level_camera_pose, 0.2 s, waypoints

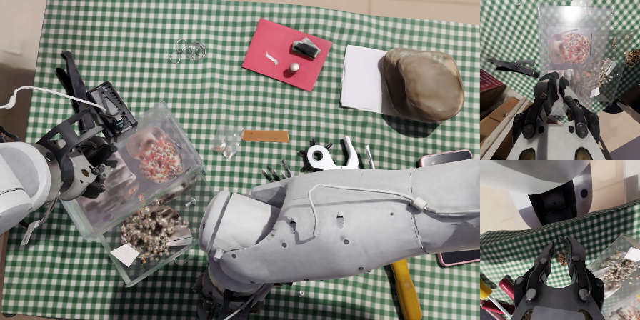R -25 894 -68, -15 89 -42, -94 0 33, 21. L -190 836 140, 34 90 26, 59 1 -80, 0. Camera 941, 0 99 17, 100 0 0
R494724233485589458406500533021 L453709285534590526559501420000

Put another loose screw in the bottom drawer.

R494724233485589458406500533023 L452710284534591525559500419000
